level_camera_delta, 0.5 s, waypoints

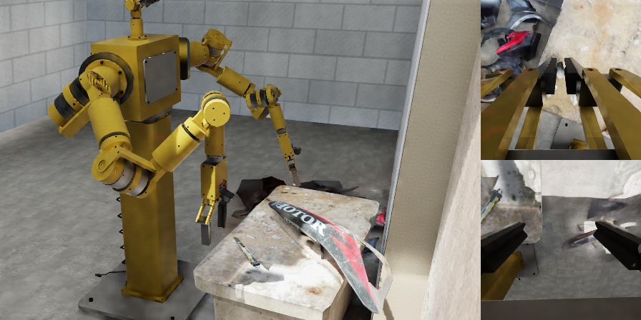R -71 702 1310, -2 100 1, -36 0 -93, 91. L 233 847 2059, 31 95 -1, -1 -1 -100, 11. Camera 886, 0 34 94, 100 0 0

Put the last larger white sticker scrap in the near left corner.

R500500500500500500500 L500506501500500500495
